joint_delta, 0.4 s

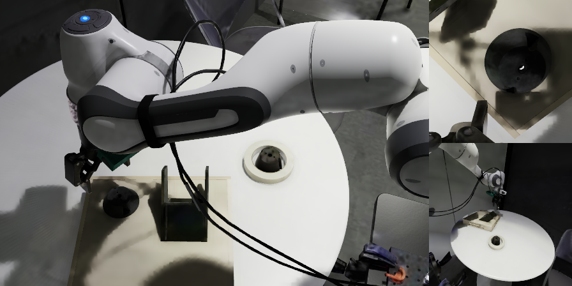R joints -4 34 3 -76 4 113 22, 739 2 136, 6 9 -99, 41 91 11, 84. Camera 385 450 884, 19 -61 -77, -95 -30 0

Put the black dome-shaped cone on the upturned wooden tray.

R498493500500503480506500
